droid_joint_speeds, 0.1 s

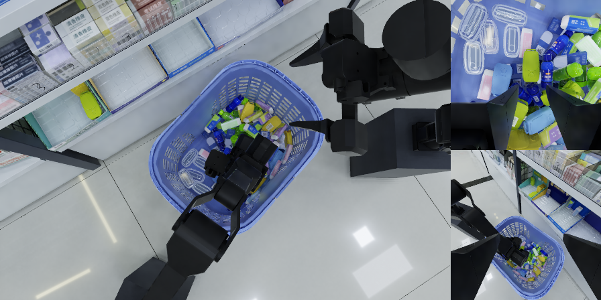R joints -1 70 73 -44 0 -1, 197 -86 581, 43 63 -65, 83 -55 1, 86. L joints -11 152 78 -11 -15 -99, 197 19 91, 28 1 -96, 51 -85 14, 38. Camera 121 85 1058, 13 -8 -99, -53 -85 0

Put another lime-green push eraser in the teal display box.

[0.00, 0.00, 0.00, 0.00, 0.00, 0.00, 0.00, 0.00, 0.07, 0.04, 0.03, 0.00, 0.00, 0.55]
